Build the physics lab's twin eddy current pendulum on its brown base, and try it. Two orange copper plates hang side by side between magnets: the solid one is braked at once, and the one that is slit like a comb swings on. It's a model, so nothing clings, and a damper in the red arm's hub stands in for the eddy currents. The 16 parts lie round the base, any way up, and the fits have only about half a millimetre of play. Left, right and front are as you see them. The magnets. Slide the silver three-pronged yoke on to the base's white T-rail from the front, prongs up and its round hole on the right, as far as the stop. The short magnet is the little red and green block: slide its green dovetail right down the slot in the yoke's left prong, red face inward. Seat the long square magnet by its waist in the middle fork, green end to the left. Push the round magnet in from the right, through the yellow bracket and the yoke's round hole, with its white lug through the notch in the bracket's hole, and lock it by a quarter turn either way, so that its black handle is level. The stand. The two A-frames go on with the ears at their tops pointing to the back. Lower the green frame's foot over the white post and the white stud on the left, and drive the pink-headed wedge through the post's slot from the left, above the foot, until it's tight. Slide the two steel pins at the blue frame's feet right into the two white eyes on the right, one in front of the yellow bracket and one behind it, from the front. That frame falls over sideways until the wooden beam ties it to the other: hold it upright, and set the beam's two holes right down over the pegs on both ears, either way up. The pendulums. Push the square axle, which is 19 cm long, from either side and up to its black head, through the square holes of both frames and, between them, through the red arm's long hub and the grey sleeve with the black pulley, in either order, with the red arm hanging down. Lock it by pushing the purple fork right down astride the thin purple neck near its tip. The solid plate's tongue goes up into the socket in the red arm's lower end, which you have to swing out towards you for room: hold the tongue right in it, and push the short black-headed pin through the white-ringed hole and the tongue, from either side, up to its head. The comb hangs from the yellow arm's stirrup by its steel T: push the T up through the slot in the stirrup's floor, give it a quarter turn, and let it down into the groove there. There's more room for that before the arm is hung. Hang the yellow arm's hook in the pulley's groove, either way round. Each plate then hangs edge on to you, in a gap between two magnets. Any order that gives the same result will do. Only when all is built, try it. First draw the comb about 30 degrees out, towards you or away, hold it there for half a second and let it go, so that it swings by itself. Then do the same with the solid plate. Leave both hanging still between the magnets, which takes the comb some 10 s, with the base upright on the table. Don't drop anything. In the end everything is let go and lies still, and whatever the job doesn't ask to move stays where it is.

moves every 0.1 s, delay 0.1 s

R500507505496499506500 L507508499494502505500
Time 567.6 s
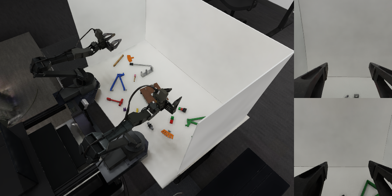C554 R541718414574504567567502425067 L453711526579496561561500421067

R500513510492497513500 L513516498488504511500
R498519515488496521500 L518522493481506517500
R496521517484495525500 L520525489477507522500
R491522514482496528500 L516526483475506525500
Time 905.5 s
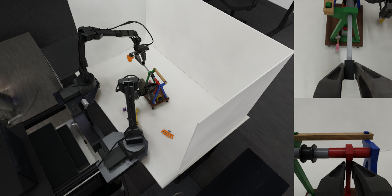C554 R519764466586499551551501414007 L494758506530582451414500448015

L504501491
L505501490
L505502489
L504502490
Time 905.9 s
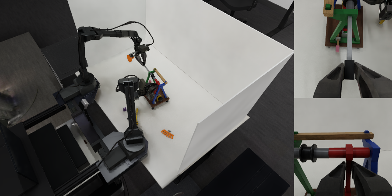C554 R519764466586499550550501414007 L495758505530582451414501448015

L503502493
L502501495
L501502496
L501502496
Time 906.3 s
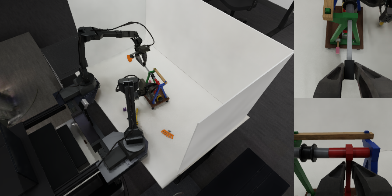C554 R519764466586499551551501414007 L496758504530582452414501448015

L501502496
L500502496
L500501498
hold
hold
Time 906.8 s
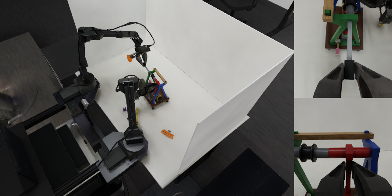C554 R519764466586499551551501414007 L496758503530582452414501448015

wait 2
R499500500499499500514
R499500499499500500505
hold
R503500498
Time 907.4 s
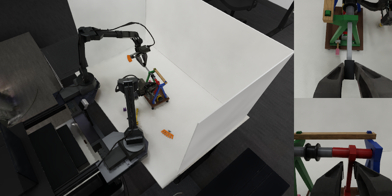C554 R518764466586499552552500414014 L497758503530582452415500448015

R503500499
R503500499
R503500499
R503499499
R502499499
R502500499
hold
L502501498
L503501495
L503501495
L503501494499501500490
L504501492
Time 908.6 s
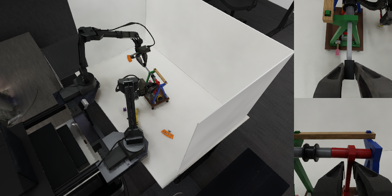C554 R519764466586500551551500414012 L497758502530582452414501448015

L504501492
L506501490
L507501488498500500490
L507501488
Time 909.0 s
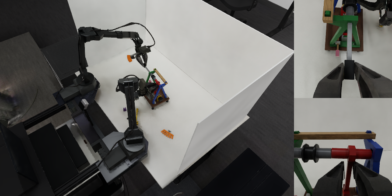C554 R520764466586500550550500414012 L497758502530582452414501448015

R498500502 L506501489
R498500502 L506501490
R498499502 L506501490
R498499501 L506501490
R498500501 L506501490
R498500502 L506501490
R498500501 L505501490
L505501490
R498500501 L505501490
R498500501 L505501490
L506501490
L505501490
L505501490
R498499501 L504501492
L503501494
L502501496
L501501497
R499500500500499500518 L501501499
R499500501501499500518 L500501500
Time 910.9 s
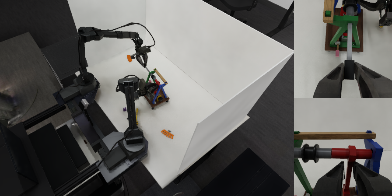C554 R519764466586500551551500414015 L497758502530582451415500448015

R501500499500500500510
R505501497 L500502501
R500501493 L500501502
R494501489 L500502502
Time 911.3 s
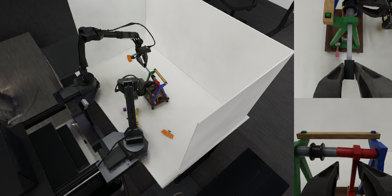C554 R517764467585499553553500415029 L498758501530581450415500448015

R490500488 L499501503
R490500489 L500501502
R493500489 L500501502
R496501491 L500501502
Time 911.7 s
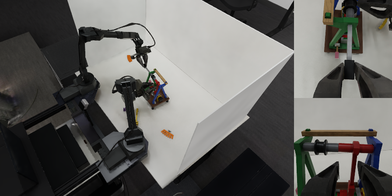C554 R513764464585500553553500415029 L498758501530581450414500448015

R497501491 L500501502
R497500492 L500500502
R497501492 L500500502
R498501492 L499500502
